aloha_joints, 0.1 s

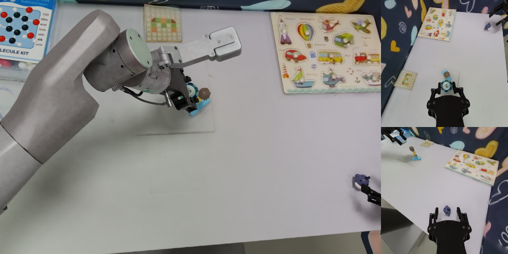R joints -51 28 37 -117 14 21 52, 259 -365 66, 62 39 -68, 53 -85 0, 61. L joints -47 40 54 -98 -21 52 -48, 443 39 107, 19 -57 -80, -96 -27 -3, 38. Camera 133 195 821, 30 -20 -93, -7 -98 19
[-0.817, 0.701, 0.948, -1.713, -0.362, 0.902, -0.840, 0.55, -0.884, 0.494, 0.644, -2.045, 0.237, 0.359, 0.916, 0.87]

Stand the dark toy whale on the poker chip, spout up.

[-0.821, 0.691, 0.951, -1.706, -0.359, 0.905, -0.839, 0.45, -0.882, 0.494, 0.635, -2.040, 0.235, 0.355, 0.907, 0.81]
